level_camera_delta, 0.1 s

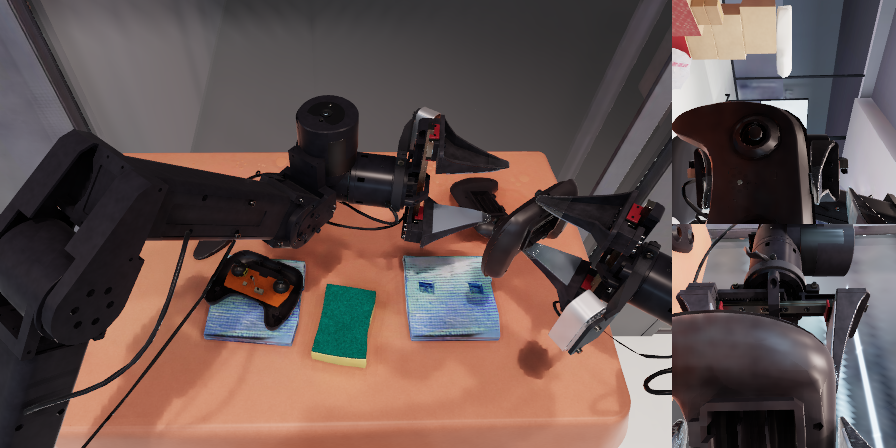R 215 437 341, -80 0 61, 0 -100 1, 69. L 162 435 382, 99 0 -16, 0 -100 0, 82. Camera 649, 0 79 62, 100 0 0

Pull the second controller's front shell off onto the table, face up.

R500500500500500500459 L516502496499500500501
